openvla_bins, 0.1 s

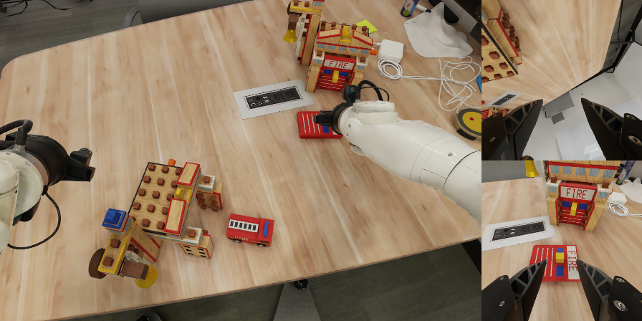R 258 -119 837, -1 -24 97, 100 -1 0, 47. L -313 -30 532, -18 -31 93, -92 -29 -27, 65. Camera 744, 0 -51 -86

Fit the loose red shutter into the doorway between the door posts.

127 127 136 128 128 128 130 128 128 128 128 128 128 185
